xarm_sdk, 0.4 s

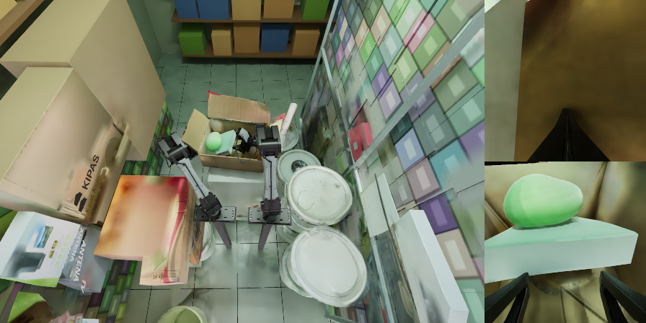R 450 57 946, 22 86 -46, 97 -25 -1, 73. L 410 272 917, 49 -78 -40, -5 -48 88, 0. Camera -313 -41 2060, 49 4 -87, 5 -100 -2
right.set_servo_cartesian([450.1, 57.4, 946.4, -178.7, -62.6, 74.2])
right.set_gripper_position(631)
left.set_servo_cartesian([410.0, 272.2, 916.5, 114.6, -15.8, 25.0])
left.set_gripper_position(0)

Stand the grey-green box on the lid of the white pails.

right.set_servo_cartesian([449.6, 58.5, 947.2, -178.7, -62.7, 74.3])
left.set_servo_cartesian([410.0, 272.3, 916.7, 114.6, -15.8, 25.0])
